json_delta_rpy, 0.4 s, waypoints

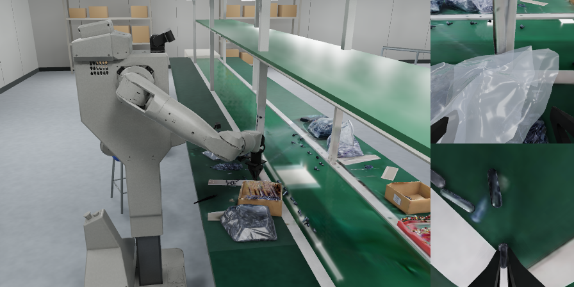R 567 42 14, -2 -3 -100, 76 65 -4, 7. L 453 254 131, 94 2 -35, 1 -100 -1, 89. Camera 111 -1745 875, 13 93 -34, 99 -14 0

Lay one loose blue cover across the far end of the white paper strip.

{"right": {"position": {"x": -0.9, "y": -4.0, "z": 8.0}, "rotation": {"roll": 2.0, "pitch": -1.5, "yaw": -0.6}, "grip": 0.03}, "left": {"position": {"x": -1.2, "y": 0.0, "z": -3.1}}}
